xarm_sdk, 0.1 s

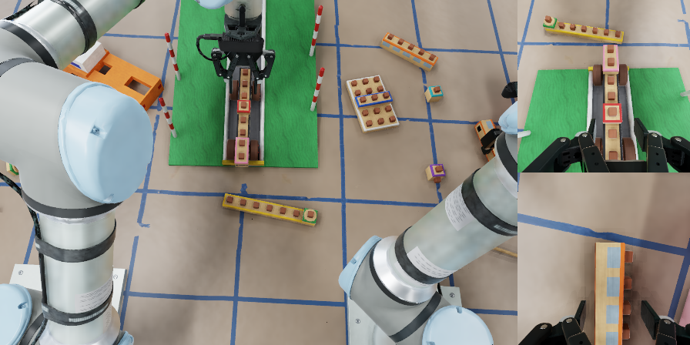R 467 -638 22, 1 0 -100, 19 -98 0, 71. L 529 9 137, -41 0 -91, -2 100 0, 53. Camera -4 -44 900, 39 1 -92, 5 -100 1
right.set_servo_cartesian([467.2, -638.0, 22.2, 179.8, -0.4, 11.2])
right.set_gripper_position(686)
left.set_servo_cartesian([528.7, 8.8, 137.4, 179.7, -24.2, -178.8])
left.set_gripper_position(517)

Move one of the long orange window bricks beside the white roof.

right.set_servo_cartesian([466.5, -637.6, 17.4, 180.1, -0.1, 11.2])
right.set_gripper_position(305)
left.set_servo_cartesian([528.7, 8.9, 137.2, 179.7, -24.2, -178.8])
left.set_gripper_position(522)
